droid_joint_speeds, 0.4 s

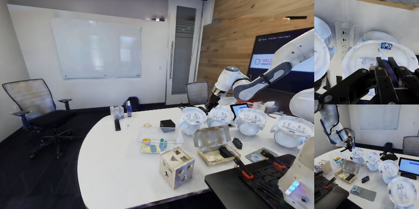R joints -76 37 71 -135 -81 151 48, 571 1 293, 39 -1 -92, -11 99 -6, 14. Camera -150 634 655, 89 -29 -35, -29 -96 3

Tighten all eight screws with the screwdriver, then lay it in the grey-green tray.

[-0.07, -0.03, 0.05, -0.02, 0.07, -0.01, -0.04, 1.00]
